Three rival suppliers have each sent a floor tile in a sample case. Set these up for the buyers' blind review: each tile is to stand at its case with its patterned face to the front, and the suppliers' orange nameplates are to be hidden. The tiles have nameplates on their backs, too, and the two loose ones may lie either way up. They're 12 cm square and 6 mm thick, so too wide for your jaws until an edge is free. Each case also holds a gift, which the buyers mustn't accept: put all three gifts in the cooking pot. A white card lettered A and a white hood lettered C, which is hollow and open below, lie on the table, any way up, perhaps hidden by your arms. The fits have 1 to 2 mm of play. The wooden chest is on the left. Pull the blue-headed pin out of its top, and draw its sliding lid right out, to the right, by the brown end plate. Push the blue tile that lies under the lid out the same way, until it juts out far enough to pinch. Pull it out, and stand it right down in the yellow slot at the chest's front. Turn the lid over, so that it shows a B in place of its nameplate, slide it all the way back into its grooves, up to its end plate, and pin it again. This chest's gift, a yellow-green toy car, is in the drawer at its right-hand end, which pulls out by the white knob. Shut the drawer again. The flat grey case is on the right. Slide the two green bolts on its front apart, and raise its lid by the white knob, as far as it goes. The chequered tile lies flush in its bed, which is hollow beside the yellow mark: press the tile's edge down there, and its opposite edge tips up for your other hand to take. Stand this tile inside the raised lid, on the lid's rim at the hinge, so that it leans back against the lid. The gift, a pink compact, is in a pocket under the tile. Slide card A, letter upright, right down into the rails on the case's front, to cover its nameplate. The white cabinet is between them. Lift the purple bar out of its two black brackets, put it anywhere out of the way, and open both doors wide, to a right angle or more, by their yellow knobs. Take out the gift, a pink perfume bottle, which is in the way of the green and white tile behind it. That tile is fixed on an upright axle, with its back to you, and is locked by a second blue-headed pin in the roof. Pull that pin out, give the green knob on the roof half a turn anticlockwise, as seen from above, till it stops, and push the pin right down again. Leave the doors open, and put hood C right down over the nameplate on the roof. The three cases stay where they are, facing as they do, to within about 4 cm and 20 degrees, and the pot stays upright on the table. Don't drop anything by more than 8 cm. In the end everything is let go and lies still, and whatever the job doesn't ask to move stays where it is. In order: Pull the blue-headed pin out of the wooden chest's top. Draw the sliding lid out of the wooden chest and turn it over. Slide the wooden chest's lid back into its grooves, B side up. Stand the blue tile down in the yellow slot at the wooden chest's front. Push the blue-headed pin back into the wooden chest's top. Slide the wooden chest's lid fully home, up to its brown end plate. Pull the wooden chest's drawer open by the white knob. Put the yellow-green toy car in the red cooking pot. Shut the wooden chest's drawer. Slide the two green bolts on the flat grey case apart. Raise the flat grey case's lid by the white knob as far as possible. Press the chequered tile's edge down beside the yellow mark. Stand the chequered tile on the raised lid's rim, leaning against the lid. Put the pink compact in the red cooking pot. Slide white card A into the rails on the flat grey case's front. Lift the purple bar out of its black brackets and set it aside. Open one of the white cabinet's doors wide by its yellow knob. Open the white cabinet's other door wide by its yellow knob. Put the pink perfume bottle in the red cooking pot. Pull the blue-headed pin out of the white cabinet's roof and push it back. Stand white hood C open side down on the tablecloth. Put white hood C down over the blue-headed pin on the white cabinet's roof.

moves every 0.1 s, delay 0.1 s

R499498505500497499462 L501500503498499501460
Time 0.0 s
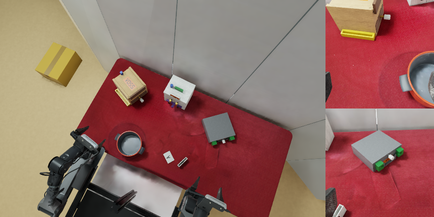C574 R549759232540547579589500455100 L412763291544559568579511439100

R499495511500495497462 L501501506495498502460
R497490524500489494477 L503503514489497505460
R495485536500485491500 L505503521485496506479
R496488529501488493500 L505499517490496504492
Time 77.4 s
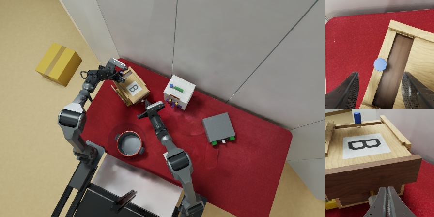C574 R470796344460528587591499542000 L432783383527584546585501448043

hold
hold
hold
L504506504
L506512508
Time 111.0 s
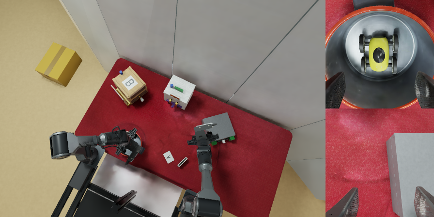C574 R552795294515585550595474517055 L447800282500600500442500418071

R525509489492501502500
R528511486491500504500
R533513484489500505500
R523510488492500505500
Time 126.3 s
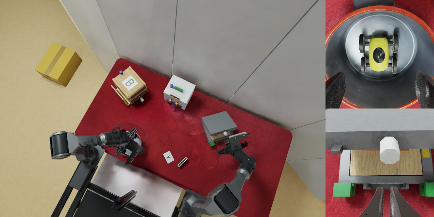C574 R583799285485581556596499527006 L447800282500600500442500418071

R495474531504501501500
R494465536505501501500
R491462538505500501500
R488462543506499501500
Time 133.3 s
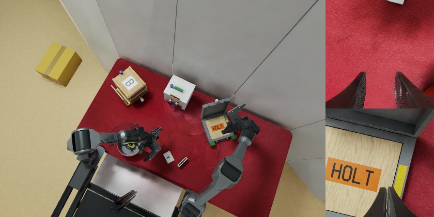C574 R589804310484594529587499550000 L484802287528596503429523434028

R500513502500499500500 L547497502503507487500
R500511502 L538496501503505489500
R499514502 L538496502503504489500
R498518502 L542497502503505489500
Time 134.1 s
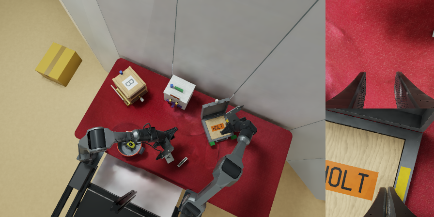C574 R590813311485595528586499550000 L509803289547588504427542446028

R496509502 L548496503506505486500
R496508501 L537495503505504488500
R495508501 L537494504506505488500
R495509501 L541494504506505487500
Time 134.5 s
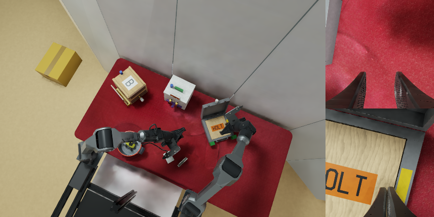C574 R590815311485595529586498551000 L521804290557582506429553453028

R496510501 L548494504507505485500
R496508501 L536494502505503488500
R496507501 L536494502506503488500
R496506500 L540494503507503486500
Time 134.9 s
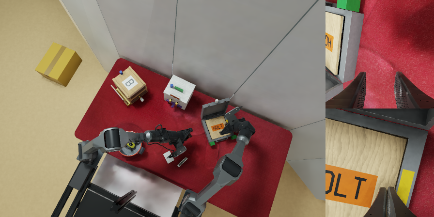C574 R590817311485595529586498551000 L533805291566575508433563461028

R496507500 L544494504508504485500
R495506500 L545494505511504483500
R496505500 L543493506511504484500
R496504500 L539492505510503485500
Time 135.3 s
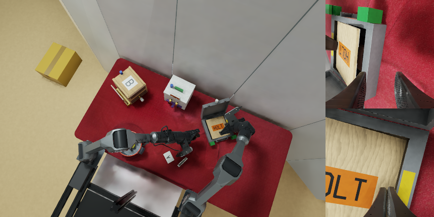C574 R590817311485595529586498551000 L546807292576564511441575470028

R496504500 L526491503507502489500
R496504500 L522491503506501490500
R496504500 L521491503506500490500
R496504500 L521491504506500489500
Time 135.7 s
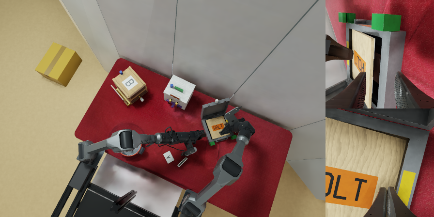C574 R590818311485594529586498551000 L555807293582556513447582480028

R496504500 L518491504505499490500
R497503500 L515491503504499491500
R498501500 L513490503504500493500
L513490503503500493500
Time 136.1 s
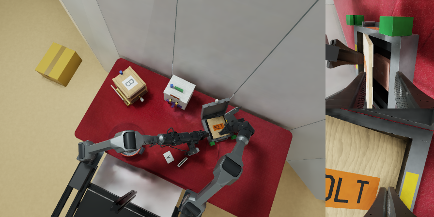C574 R590818311484594529586499551000 L559808293586549515453587485028

L513490503504499493500
L513490503504499492500
L510490502504499493500
L507490502501499494500
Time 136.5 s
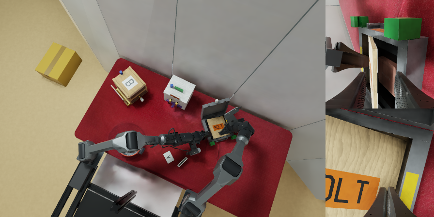C574 R590818311484594529586499551000 L562809294588545516456589489028

L504489502501499496500
L504488502500499496500
L504488502501499496500
L503489502500499496500
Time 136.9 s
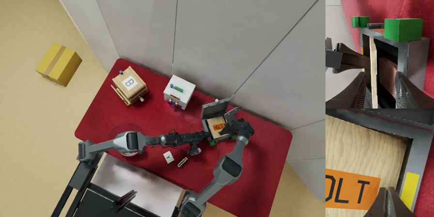C574 R589819311484594529586499551000 L563809294588544517457590489028

L503489502500499496500
L503489502500499496500
L503489502500499497500
L503490502500499497500
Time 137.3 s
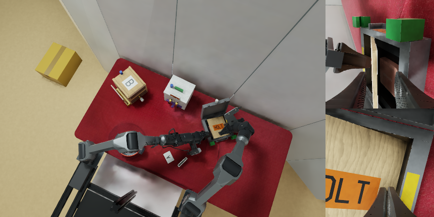C574 R589819311484594529586499551000 L563809294588544517457590489028

L503490502500499497500
L503490502500499497500
L503490502500499497500
L503490502500499497500
L503490502500499497500
L503490502500499497500
L502491502
L502493502
L501494501
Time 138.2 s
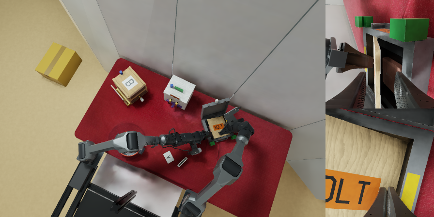C574 R589819311484594529586499551000 L564808294589543517458590489028

L501494501
L501495501
L501495501
L501495501
L501495501
L501495501
L501495501
L501495501
L501495501
L501495501
L500496500
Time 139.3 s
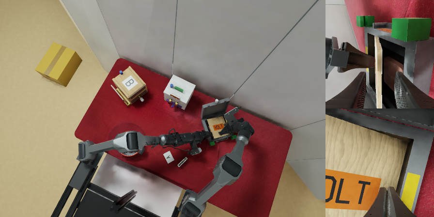C574 R589819311484594529586499551000 L564807294589542517459591489028

L500496500
L500497500
L500497500
L500497500
L500498500
L500498500
L500498500
L500498500
L500498500
L500497500
L500498500
hold
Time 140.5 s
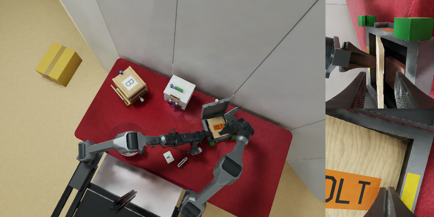C574 R589819311484594529586499551000 L564807294589542517460591489028

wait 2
L504500499499502499500
L508501498499503498500
L514505499499504498500
L515515501499504500500
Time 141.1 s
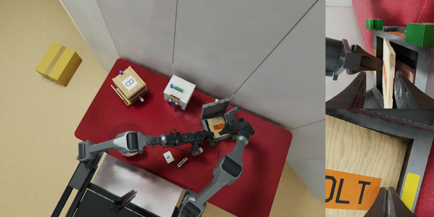C574 R589819311484594529586499551000 L566804293591538515463592489028

L514521503500503503500
L513523504500501504500
L509522506500500504500
L506522506500500505500
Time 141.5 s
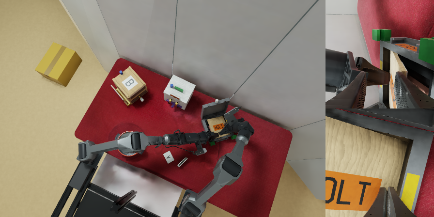C574 R589819311484594529586498551000 L573804292593535512466593490028

L501521505500499505500
L498521505500499505500
R498501499 L497519506500499504472
R498501498 L496519506500499504472
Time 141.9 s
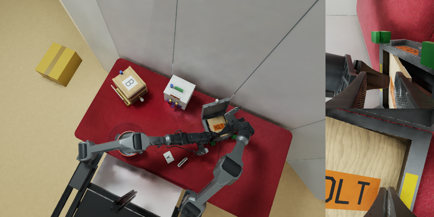C574 R590818312485594530586497552000 L575806292592536512465593490020

R499501499 L496517505500499504487
R499500499 L497514505500500504500
L497513505500500504500
L497513504500500503500
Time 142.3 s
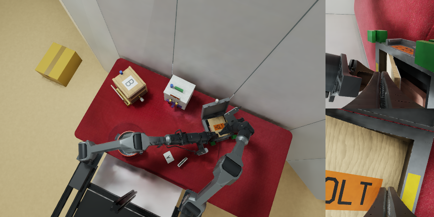C574 R590819311485594530586498551000 L575807292592537512464593489000

L496513504501500503500
L496513505500499503500
R499494499 L497513505500499503500
R498489499 L497512505500499503500
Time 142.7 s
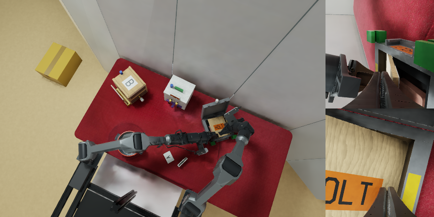C574 R589819311484594529586498551000 L575807292592537512464593490000

R502476498503500503500 L497512504500500503500
R506464498506501504500 L497512504501500503500
R517456499512503505500 L496509504
R528452499517504505500 L495505504501500501500
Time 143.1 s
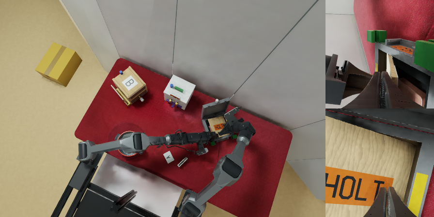C574 R587814310479593530586503551000 L575807292592537512464593489000

R527462500515503503500 L495505504
R529463500516503504500 L494495503501499498500
R531460500517504505500 L493486503501499496500
R526462500516503504500 L493479505497498493500
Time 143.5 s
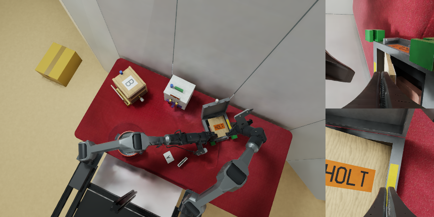C574 R595803310474585545589503546000 L573807292592537512464593490000

R524469499514503502500 L494476506493498490500
R516479500509501500500 L495479507487498489500
R510485501505500498500 L495483508483498488500
R507489501503500498500 L495486509481499488500
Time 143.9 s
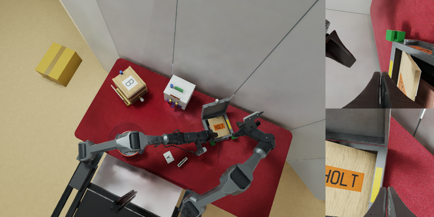C574 R601796310471578556590503543000 L572799293596527511476595479000

R506492500502500498500 L496487509480499488500
R506492500502500497500 L496486509480499488500
R506492501502500497500 L496485509480499488500
R507492501502500497500 L495485509479499488500
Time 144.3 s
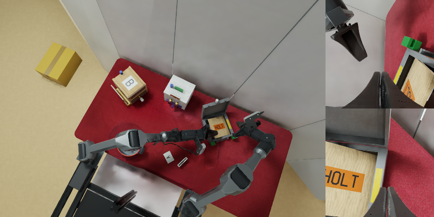C574 R601796310471577556590503543000 L571794295598516509489590458000

R507493501502500497500 L495485509479498488500
R507493501502500497500 L495487510479498488500
R506493500502500497500 L496489512479498489500
R507493500502500498500 L496491516478497490500
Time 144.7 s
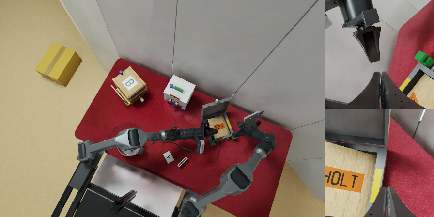C574 R601796310471577556590503543000 L570788296600503508503578438000

R507493500502500497500 L495496518477496492500
R506493500502500497500 L495499519476496492500
R506493501502500497500 L495502519476496493500
R506494501502500497500 L495503519476496493500
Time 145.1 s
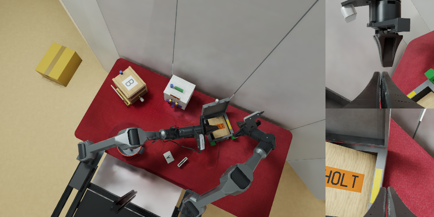C574 R601796310471577556590503544000 L570783300599494512514559421000

R506493501502500497500 L495505520476496493500
R507494500502500497500 L495506520476496493500
R507494500502500497500 L495505520477497493500
R507493500502500497500 L495505521477497493500
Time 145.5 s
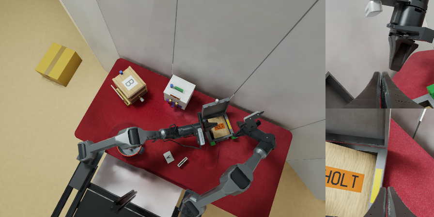C574 R601796310471577556590502544000 L569781305598488519522535409000

R506493501502500498500 L495504522477497494500
R506494501502500498500 L496505518484498496500
R506494501502500498500 L497507516488499497500
R506494500502501498500 L497507515490499498500
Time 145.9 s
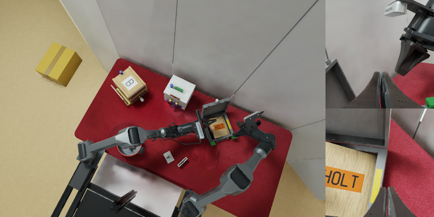C574 R601796310470577556590502544000 L567780310596486524526512404000

R506494500502501497500 L497508515490499498500
R506494501502500497500 L497509514491499498500
R506494501502500497500 L498509513493499499500
R507494500502501497500 L498509512493500499500
